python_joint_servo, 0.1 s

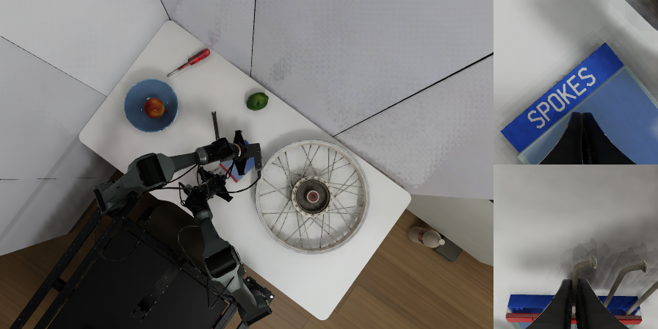R joints 63 133 -84 -39 46 -79, 278 49 18, 44 -8 -90, 15 99 -2, 2. L joints -32 130 -86 -12 31 27, 411 29 30, 23 -26 -94, -76 -65 0, 0. Camera 319 -30 1371, 4 3 -100, 60 -80 0
right.servo_j([1.093, 2.329, -1.468, -0.687, 0.795, -1.378])
right.gripper.move(0.002)
left.servo_j([-0.566, 2.273, -1.501, -0.215, 0.537, 0.471])
left.gripper.move(0.000)

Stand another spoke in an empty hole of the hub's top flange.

right.servo_j([1.166, 2.310, -1.434, -0.667, 0.818, -1.327])
right.gripper.move(0.000)
left.servo_j([-0.570, 2.303, -1.505, -0.209, 0.543, 0.469])
